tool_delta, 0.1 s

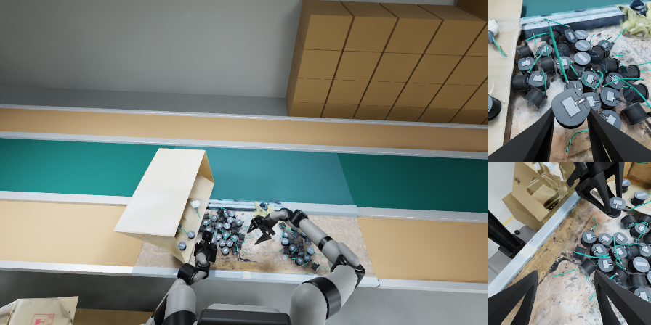R 66 1019 468, -67 63 -40, -52 0 86, 61. L -126 1075 466, 23 57 79, 96 0 -28, 35. Camera 1165, 2 74 68, 100 -2 0

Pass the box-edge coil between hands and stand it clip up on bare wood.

R500500500500500500499 L510519499484501511465
